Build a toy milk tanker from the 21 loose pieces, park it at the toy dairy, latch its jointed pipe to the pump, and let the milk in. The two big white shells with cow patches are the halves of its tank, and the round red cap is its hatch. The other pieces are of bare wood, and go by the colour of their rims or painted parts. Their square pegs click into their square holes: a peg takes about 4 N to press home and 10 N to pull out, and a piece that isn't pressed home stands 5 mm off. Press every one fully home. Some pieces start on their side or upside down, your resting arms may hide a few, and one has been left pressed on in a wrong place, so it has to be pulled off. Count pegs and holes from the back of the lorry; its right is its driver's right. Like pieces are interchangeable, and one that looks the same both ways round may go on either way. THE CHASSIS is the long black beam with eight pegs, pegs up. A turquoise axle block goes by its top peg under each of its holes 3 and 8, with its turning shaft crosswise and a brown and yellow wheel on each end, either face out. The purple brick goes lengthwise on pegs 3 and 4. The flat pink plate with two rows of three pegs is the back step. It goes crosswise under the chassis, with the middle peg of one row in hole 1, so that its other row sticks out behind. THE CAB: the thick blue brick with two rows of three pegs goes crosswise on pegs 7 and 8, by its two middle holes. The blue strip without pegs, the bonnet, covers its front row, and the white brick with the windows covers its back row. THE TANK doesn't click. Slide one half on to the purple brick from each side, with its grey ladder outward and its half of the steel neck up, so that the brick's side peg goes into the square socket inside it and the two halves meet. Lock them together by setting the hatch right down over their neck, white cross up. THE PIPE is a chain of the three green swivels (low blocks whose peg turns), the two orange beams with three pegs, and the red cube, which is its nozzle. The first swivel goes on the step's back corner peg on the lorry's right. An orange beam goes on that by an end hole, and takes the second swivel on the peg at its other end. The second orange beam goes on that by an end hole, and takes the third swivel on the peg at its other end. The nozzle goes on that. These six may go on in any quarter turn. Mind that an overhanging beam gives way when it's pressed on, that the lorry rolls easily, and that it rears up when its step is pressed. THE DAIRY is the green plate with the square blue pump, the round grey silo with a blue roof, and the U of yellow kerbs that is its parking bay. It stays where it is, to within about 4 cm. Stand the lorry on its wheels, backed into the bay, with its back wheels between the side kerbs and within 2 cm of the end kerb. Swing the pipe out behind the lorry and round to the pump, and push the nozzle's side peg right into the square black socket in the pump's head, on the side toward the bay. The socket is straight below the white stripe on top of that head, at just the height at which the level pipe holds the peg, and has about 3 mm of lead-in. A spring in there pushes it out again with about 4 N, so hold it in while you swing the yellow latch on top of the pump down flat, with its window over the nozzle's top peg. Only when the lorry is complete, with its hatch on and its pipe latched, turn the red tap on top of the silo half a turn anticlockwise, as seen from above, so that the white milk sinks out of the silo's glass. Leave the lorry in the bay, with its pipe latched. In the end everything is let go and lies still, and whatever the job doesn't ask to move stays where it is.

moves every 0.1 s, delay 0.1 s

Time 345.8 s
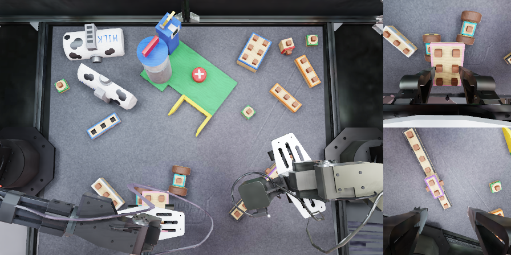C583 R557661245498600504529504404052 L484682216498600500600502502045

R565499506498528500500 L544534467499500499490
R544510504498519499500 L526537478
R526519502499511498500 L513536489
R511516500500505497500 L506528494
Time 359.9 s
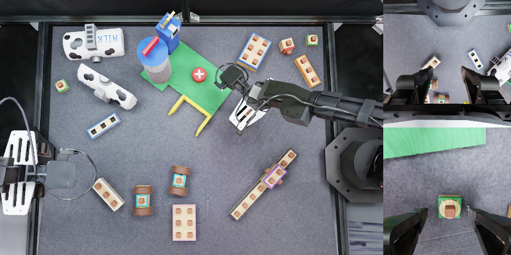C583 R540707285499600502430501429052 L422664245502600499500501600053

R503512497 L500505502
R502508498 L501505502
R503505498 L500505502501499503500
R504505498 L500505502
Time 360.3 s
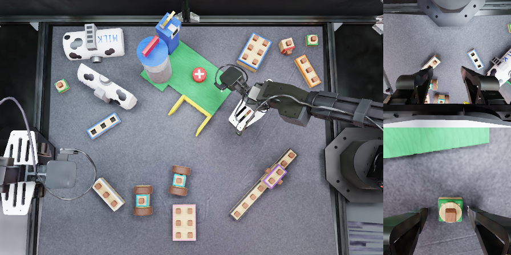C583 R540709285499600502430501429052 L422664245502600499500501600053

R503505498 L500505502501499503500
R503505498 L501505502
R502504498 L500505503501499503500
R501504499 L500505502
R503504498 L501505502
R502503498 L501505502
R503503499 L500505502501500503500
R502503499 L501505502
R502503499 L501505502
R501503499 L501505502
R501502499 L500506502
R501503499 L500505502501499503500
R501502500 L500505503501499503500
R501502498 L500506502501500503500
R501502499 L500505502501500503500
R501503499 L501505502
R502502499 L501505502
L501505502
R501502499 L501505502
L501505502
R502502499 L500505502501499503500
L501505502
R501502499500500499460 L501505502
R501501499500500499460 L501505502
R502502499500500499461 L500506502501500503500
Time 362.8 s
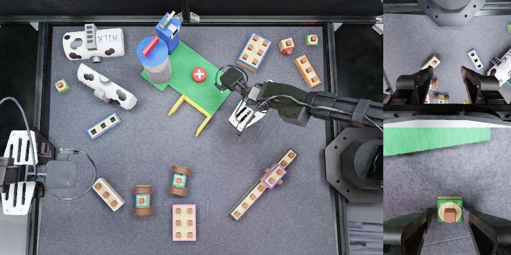C583 R541710285500600501430501429030 L422664245502600499500501600053

R501501499500500499470 L500505502501500503500
R500501500500500500470 L500505502501499503500
R500501499500500500470 L500505502501500503500
R500502499 L500505502
R501502499 L500505502
L501505502
